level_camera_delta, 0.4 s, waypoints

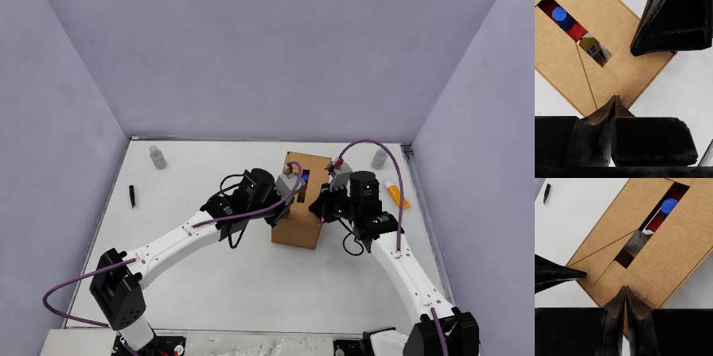R 119 774 431, -59 51 63, 81 37 45, 0. L 49 773 418, 72 56 42, 51 -1 -86, 0. Camera 980, -1 83 56, 100 1 0

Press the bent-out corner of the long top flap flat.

R503522493490500497500 L496530495494499507500
